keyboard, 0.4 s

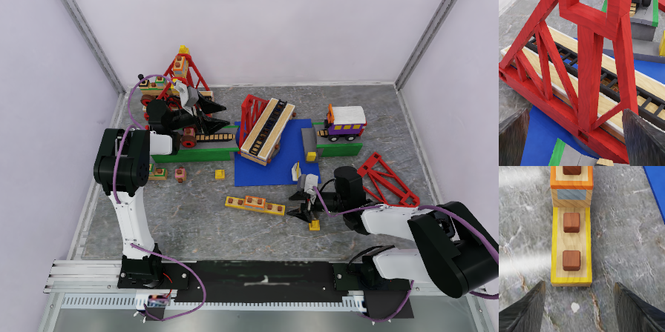R 100 799 308, -92 35 19, 20 0 98, 44. L -104 685 575, 97 -9 24, 25 0 -97, 60. Camera 850, -3 87 49, 100 3 0

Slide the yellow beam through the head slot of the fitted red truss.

-
